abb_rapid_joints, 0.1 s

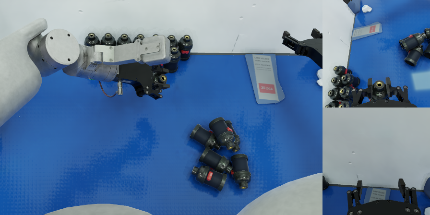R joints -1 9 1 -102 8 28 7, 563 -230 178, 95 13 -28, 14 -99 -1, 71. L joints -48 53 69 -84 -25 -10 -42, 462 109 142, 25 -80 -55, -93 -3 -37, 26. Camera 5 209 718, 55 -13 -83, -8 -99 11
T_ROB_R: MoveAbsJ [-1.0,9.1,0.8,-102.4,8.4,27.7,7.1], vmax, fine, tool0;
T_ROB_R: g_MoveTo 70.6;
T_ROB_L: MoveAbsJ [-48.1,53.0,69.2,-84.2,-25.3,-10.1,-42.5], vmax, fine, tool0;
T_ROB_L: g_MoveTo 26.3;

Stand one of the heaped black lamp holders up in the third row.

T_ROB_L: MoveAbsJ [-41.0,53.1,65.7,-77.6,-37.9,-12.9,-36.2], vmax, fine, tool0;
T_ROB_L: g_MoveTo 0.0;
